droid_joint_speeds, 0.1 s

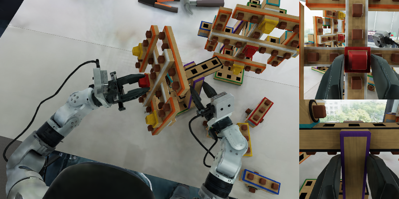R joints -24 -5 -19 -7 3 21 50, 374 -100 143, 77 64 -1, 64 -77 0, 31. L joints -31 46 -25 -4 -60 -6 -37, 322 38 203, 41 -87 26, -91 -42 3, 31. Camera 90 -33 687, 37 9 -92, 24 -97 0

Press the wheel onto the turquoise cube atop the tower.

[0.00, 0.00, 0.00, 0.00, 0.00, 0.00, -0.01, 1.00, 0.25, -0.34, -0.04, 0.01, 0.34, -0.48, 0.26, 1.00]
